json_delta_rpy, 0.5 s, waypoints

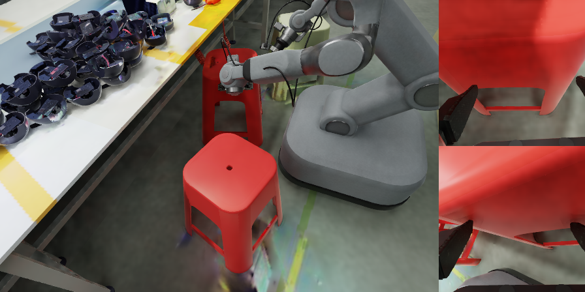R 286 -49 386, 39 60 -70, 21 -80 -56, 100. L 339 129 414, 25 -60 -76, -92 -40 1, 100. Camera -21 954 1132, 32 -54 -78, -90 -42 -7

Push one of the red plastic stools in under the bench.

{"right": {"position": {"x": 40.9, "y": 31.4, "z": 2.5}, "rotation": {"roll": -1.8, "pitch": -1.2, "yaw": -4.5}}, "left": {"position": {"x": -30.6, "y": 54.8, "z": 53.3}, "rotation": {"roll": 0.6, "pitch": 0.5, "yaw": 5.4}}}
